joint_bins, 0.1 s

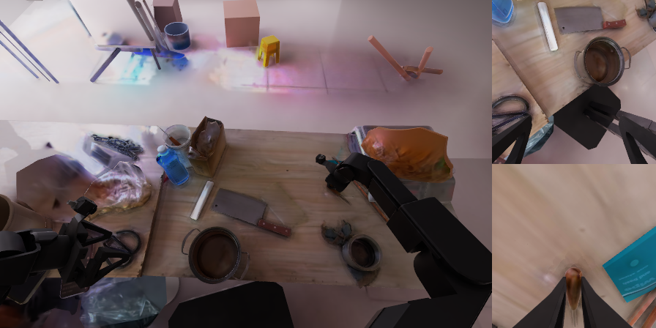R joints -89 66 107 -64 -87 32 69, 562 -514 26, 3 2 -100, 51 -86 0, 15. L joints 99 -56 -75 117 120 19 -75, 475 147 261, 6 -53 -84, -71 -62 34, 92. Torso joints 140. Base. Camera 354 -121 745, 46 -12 -88, -24 -97 1

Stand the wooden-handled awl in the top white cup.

126 128 127 127 128 126 134 0 128 128 128 128 128 128 128 233 128 128 128 128
